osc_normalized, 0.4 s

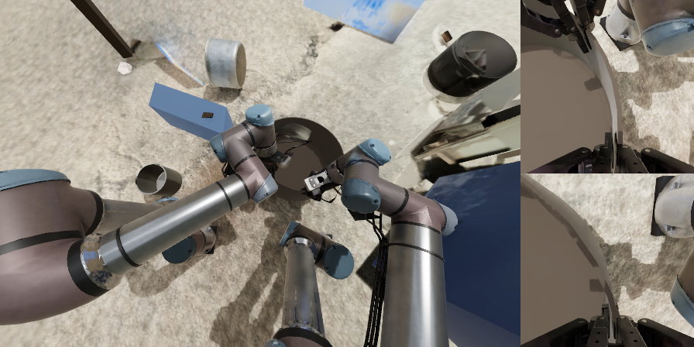R 251 -189 198, -24 38 -89, -96 5 28, 6. L 299 -46 205, -36 -16 -92, -80 56 22, 4. Camera 152 -31 837, 25 5 -97, 6 -100 -4

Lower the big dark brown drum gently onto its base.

[-0.011, 0.007, -0.019, -0.009, -0.010, 0.000, 1.00, -0.012, 0.001, -0.021, 0.000, 0.000, 0.000, 1.00]
